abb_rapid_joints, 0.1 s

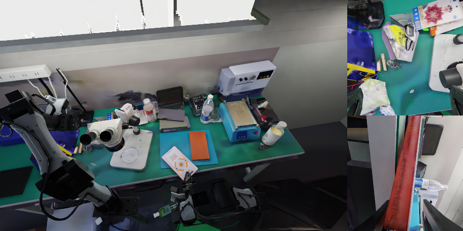R joints 98 131 52 -46 82 27, 129 -43 16, 99 6 -12, 11 13 99, 37. L joints 41 89 110 -87 18 37, 273 482 315, 49 2 -87, 1 -100 -2, 98. Camera -129 21 862, 62 0 -78, -3 -100 -2
T_ROB_R: MoveAbsJ [98.5,130.5,52.4,-45.9,81.7,27.3], vmax, fine, tool0;
T_ROB_R: g_MoveTo 36.8;
T_ROB_L: MoveAbsJ [41.2,89.4,110.3,-87.3,17.8,37.1], vmax, fine, tool0;
T_ROB_L: g_MoveTo 98.1;

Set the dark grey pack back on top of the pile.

T_ROB_R: MoveAbsJ [102.8,135.2,57.8,-63.4,78.3,44.5], vmax, fine, tool0;
T_ROB_R: g_MoveTo 37.1;
T_ROB_L: g_MoveTo 98.2;
